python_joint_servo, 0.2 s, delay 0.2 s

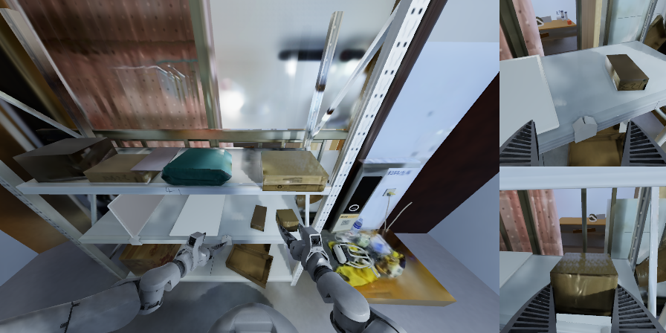R joints -95 -25 -11 -135 18 -18 -19, 449 -162 257, 91 12 -40, 12 -99 -3, 79. L joints 57 72 52 -115 -55 -7 23, 459 201 134, 76 -30 -58, -37 -93 0, 117. Base. Camera 55 26 838, 84 0 -54, 0 -100 1
right.servo_j([-1.651, -0.437, -0.190, -2.360, 0.321, -0.316, -0.331])
right.gripper.move(0.079)
left.servo_j([1.003, 1.261, 0.900, -2.002, -0.955, -0.114, 0.408])
left.gripper.move(0.117)
base.move(0.000, 0.000, 0.000)

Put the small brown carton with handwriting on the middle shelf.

right.servo_j([-1.372, -0.319, -0.359, -2.019, 0.352, -0.256, -0.466])
right.gripper.move(0.069)
left.gripper.move(0.120)
base.move(0.000, 0.000, 0.001)
